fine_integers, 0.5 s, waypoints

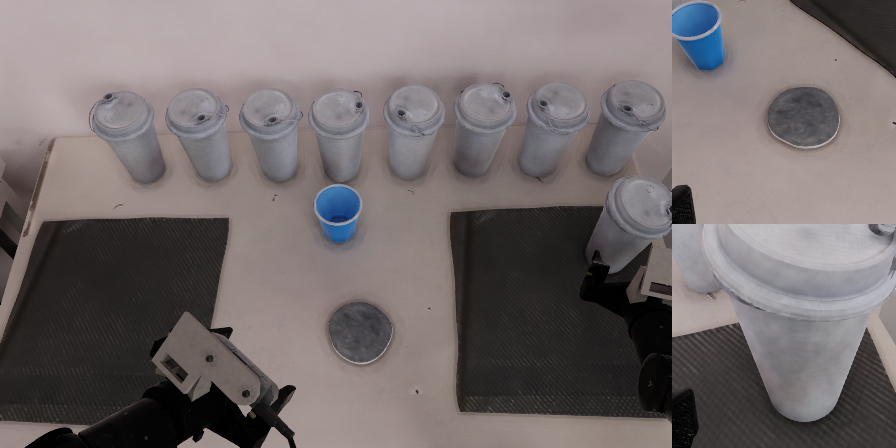R 360 -378 115, 85 -20 -48, -24 -97 -2, 93. L 211 93 203, 57 -53 -63, -68 -73 0, 93. Camera -2 -14 848, 52 2 -86, -1 -100 -3
35984,-37819,11474,25953,-3330,15338,9264,21131,9291,20291,24095,-9437,11430,9279

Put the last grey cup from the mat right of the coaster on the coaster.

36450,-37723,10872,25909,-2994,15321,9380,21126,9293,20287,24097,-9447,11433,9380
